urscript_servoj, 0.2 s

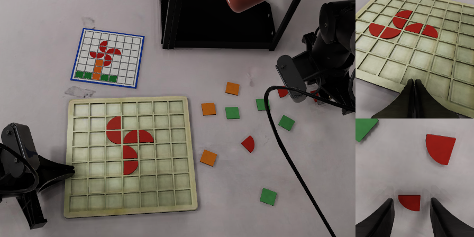R joints 0 123 -83 -9 53 -101, 417 -355 23, 7 -17 -98, 95 30 2, 38. L joints -5 119 -22 64 -59 -7, 251 111 15, 30 -78 -55, -93 -37 2, 0. Camera 5 -1 702, 45 -10 -89, -3 -99 10
servoj([0.0039, 2.1554, -1.4550, -0.1574, 0.9226, -1.7705]) # right
rq_move(159) # right
servoj([-0.0932, 2.0819, -0.3846, 1.1192, -1.0251, -0.1146]) # left
rq_move(255) # left

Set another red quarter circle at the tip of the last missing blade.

servoj([-0.0012, 2.1751, -1.4694, -0.1575, 0.9296, -1.7423]) # right
rq_move(157) # right
servoj([-0.0961, 2.1048, -0.3724, 1.1073, -0.9290, -0.1119]) # left
